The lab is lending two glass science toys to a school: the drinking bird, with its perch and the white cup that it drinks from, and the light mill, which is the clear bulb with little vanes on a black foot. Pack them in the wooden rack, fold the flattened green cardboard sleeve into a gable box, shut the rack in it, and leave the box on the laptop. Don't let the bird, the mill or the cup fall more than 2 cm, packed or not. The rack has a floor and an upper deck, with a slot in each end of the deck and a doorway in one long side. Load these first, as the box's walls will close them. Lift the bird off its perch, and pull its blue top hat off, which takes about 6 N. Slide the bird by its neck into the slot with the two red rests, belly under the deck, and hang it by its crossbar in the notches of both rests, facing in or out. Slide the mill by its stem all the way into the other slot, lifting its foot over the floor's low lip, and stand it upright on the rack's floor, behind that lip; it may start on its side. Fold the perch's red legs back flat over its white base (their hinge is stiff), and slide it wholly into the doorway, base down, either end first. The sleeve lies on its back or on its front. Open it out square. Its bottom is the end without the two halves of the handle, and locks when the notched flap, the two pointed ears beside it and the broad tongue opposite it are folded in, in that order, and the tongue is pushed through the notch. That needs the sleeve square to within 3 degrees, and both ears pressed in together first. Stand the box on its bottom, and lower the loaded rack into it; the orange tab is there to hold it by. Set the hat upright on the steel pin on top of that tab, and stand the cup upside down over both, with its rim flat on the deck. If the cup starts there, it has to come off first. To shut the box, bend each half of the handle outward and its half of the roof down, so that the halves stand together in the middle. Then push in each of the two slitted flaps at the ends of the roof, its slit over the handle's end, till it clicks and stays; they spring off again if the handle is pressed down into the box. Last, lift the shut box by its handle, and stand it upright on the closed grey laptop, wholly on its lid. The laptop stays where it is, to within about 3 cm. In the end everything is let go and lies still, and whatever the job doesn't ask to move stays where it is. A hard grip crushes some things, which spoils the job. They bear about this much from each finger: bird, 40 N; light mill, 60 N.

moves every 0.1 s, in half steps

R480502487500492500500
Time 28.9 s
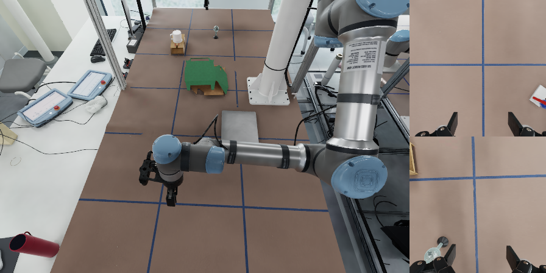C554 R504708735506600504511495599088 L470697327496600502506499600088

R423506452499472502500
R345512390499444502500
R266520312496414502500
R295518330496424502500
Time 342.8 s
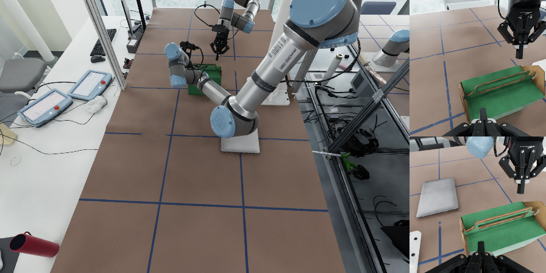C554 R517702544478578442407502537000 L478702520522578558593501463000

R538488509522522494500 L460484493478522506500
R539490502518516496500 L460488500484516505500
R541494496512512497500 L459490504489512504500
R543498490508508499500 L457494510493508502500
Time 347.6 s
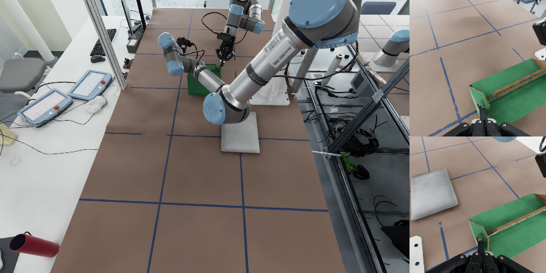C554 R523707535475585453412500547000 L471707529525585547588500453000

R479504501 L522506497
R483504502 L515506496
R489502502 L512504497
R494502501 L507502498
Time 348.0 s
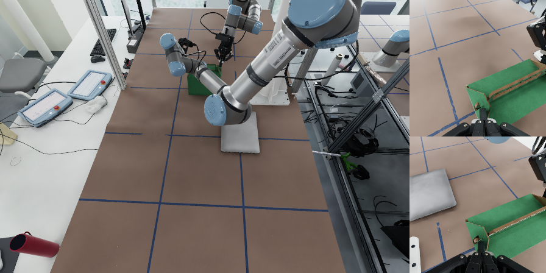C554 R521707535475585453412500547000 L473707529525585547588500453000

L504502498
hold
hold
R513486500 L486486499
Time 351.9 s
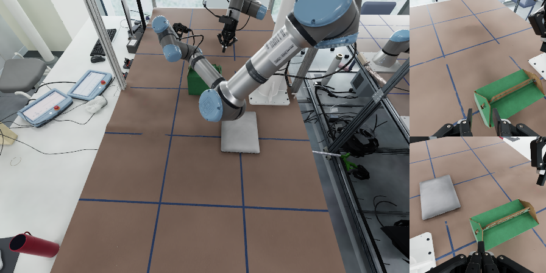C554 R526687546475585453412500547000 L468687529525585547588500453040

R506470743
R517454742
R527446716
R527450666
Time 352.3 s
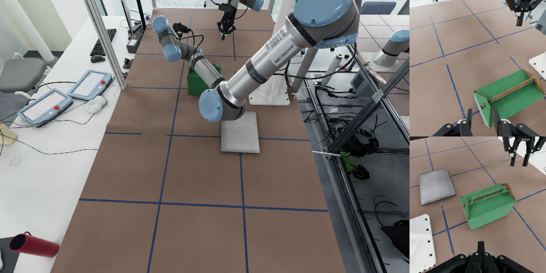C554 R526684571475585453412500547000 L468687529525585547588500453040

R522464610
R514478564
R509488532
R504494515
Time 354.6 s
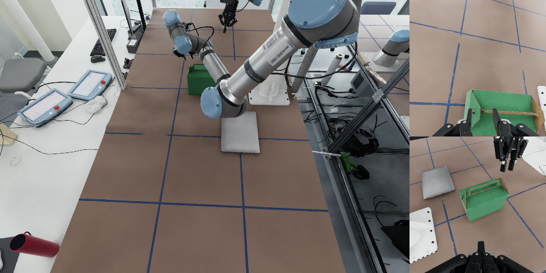C554 R529680585475585453412500547000 L475692534519592536597478506040

L547518518463414482500
L549516515464412485500
L550514510464410485500
L552512507464410488500
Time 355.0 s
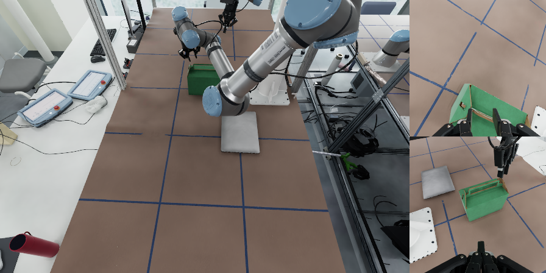C554 R529680585475585453412500547000 L479694536514595528589475539040

L553510503466410489500
L553508500466410492500
L552504497469412494500
L550502493470414497500
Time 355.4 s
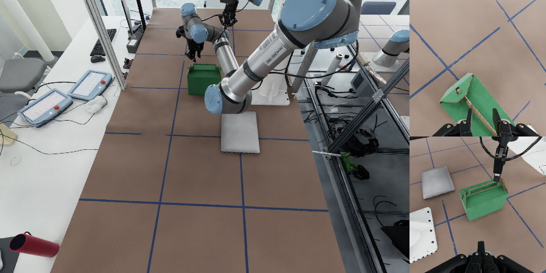C554 R529680585475585453412500547000 L486696536509598517563481575040

L549500492473418499500
L546498489473424502500
L542496487478428503500
L540494487479434504500
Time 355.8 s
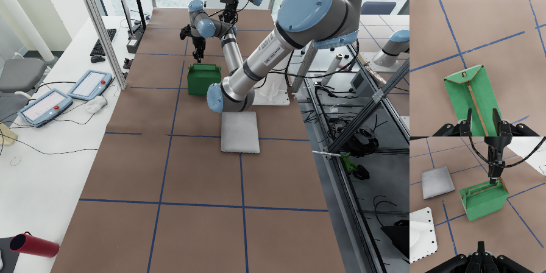C554 R529680585475585453412500547000 L491696535505599509539489591040

L535494487481442505500
L531494489485448506500
L527494491488458506500
L520494493491466506500
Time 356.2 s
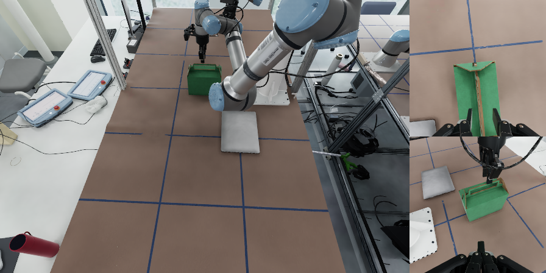C554 R529680585475585453412500547000 L495696533502600503516497599040

L516494495493476502500
L510496497496484502500
L506496499497490500500
L504498501
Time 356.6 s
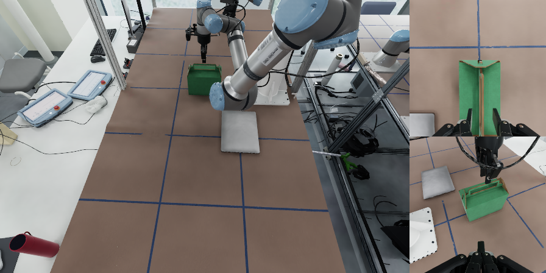C554 R529680585475585453412500547000 L497695532500600500506500600040

hold
hold
hold
hold
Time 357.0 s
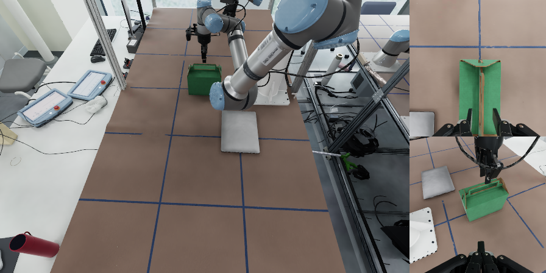C554 R529680585475585453412500547000 L497695532500600500505500600040

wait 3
L498502499
L498504499
L498506499
L498508499
L498510499
L500512497
L500512497
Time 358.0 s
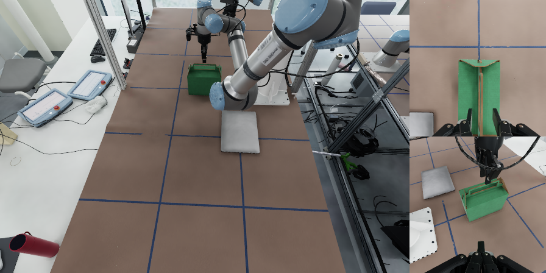C554 R529680585475585453412500547000 L497695532500600500505500600040

L500512497
L500512497
L500514497
L500514497
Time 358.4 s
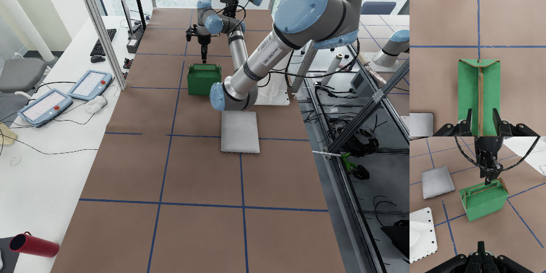C554 R529680585475585453412500547000 L497696532500600500506500600040

L500514497
L500514497
L500512497
L500510497
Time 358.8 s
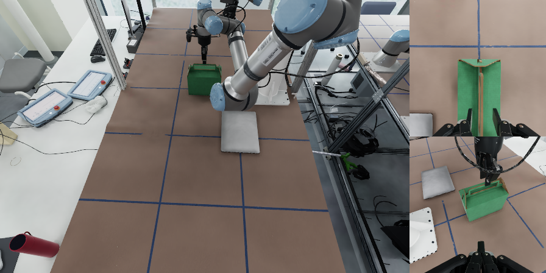C554 R529680585475585453412500547000 L497697532500600500506500600040

L498510496
L498512496
L500512497
L500512497
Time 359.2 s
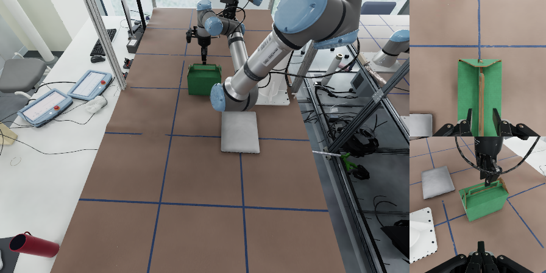C554 R529680585475585453412500547000 L497698532500600500505500600040

L500510497
L501510498
L501508498
L501508498
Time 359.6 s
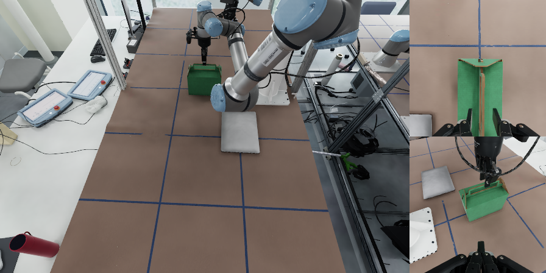C554 R529680585475585453412500547000 L497700532500600500505500600040

L501508498
L501508498
L500508500
L498510499
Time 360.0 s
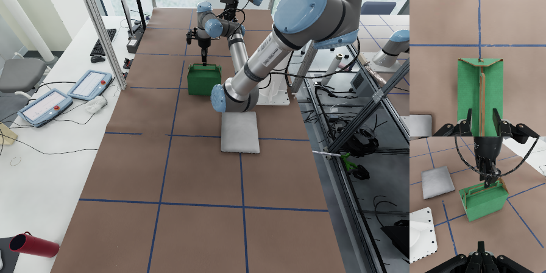C554 R529680585475585453412500547000 L497700532500600500505500600040

L498510499
L498510499
L501506498
L501506498
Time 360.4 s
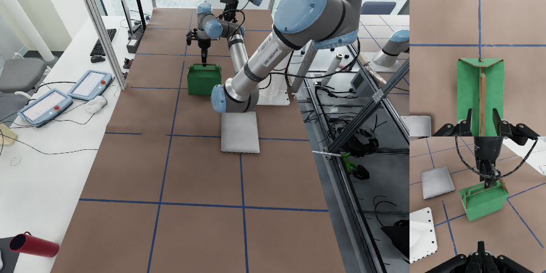C554 R529680585475585453412500547000 L497702532500600500505500600040

L501506498
L500508500
L500508500
L500508500
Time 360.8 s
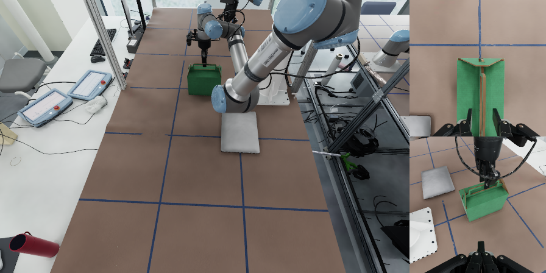C554 R529680585475585453412500547000 L497702532500600500505500600040

L500508500
L501508498
L501508498
L500508497
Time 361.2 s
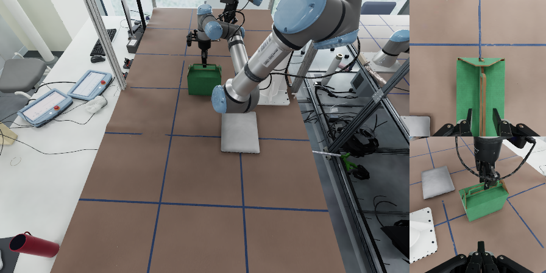C554 R529680585475585453412500547000 L498703532500600500505500600040

L500510497
L498510499
L500510500
L500508500
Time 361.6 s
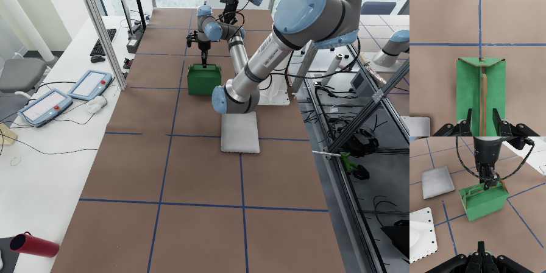C554 R529680585475585453412500547000 L498704532500600500505500600040

L500508500
L501506498
L501504498
hold
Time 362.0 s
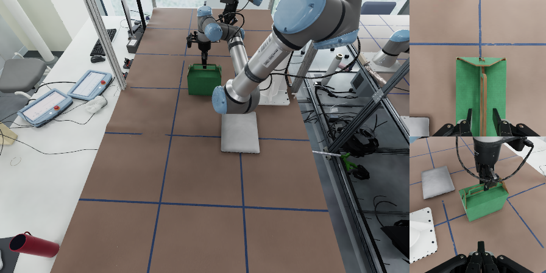C554 R529680585475585453412500547000 L498705532500600500505500600040

hold
hold
hold
L500500500500500500460
L500500500500500500460
